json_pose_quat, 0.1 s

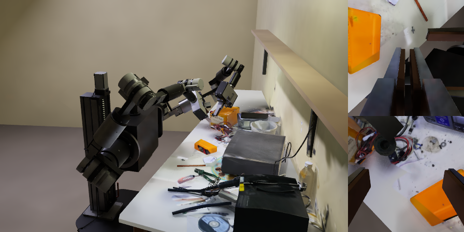R 451 105 205, 34 63 -70, 39 -77 -50, 54. L 489 145 209, -33 -61 -72, -34 -63 70, 3. Base. Head 1 43. Camera 760 -1687 866, -25 91 -34, 96 27 0
{"right": {"position": [0.451, 0.105, 0.205], "rotation": [0.309, -0.912, -0.133, -0.233], "gripper": 0.054}, "left": {"position": [0.489, 0.145, 0.209], "rotation": [0.363, 0.899, -0.226, -0.094], "gripper": 0.003}, "base": [0.000, 0.000, 0.000], "head": [0.025, 0.758]}

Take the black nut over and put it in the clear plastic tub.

{"right": {"position": [0.437, 0.080, 0.238], "gripper": 0.055}, "left": {"position": [0.503, 0.171, 0.242], "gripper": 0.000}, "head": [0.023, 0.757]}
